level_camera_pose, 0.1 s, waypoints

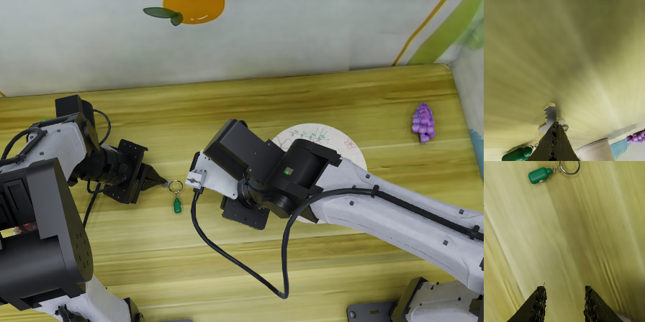R -9 728 224, -31 93 19, 30 -9 95, 28. L -152 817 282, 59 80 8, 32 -33 89, 0. Camera 834, 0 93 36, 100 0 0
R498682306469593519530491595028 L462704321559580508532467589000

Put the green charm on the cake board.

R489687310471589536562489578028 L461706319556583505535471589000
